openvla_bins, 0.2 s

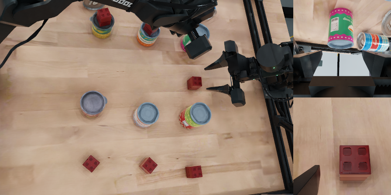R 189 -57 744, -86 16 49, -3 -96 27, 59. L 137 -200 722, 48 -7 87, -42 -89 16, 79. Camera 697, 26 -27 -93

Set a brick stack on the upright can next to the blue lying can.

128 129 128 127 128 129 193 128 128 129 127 127 131 254
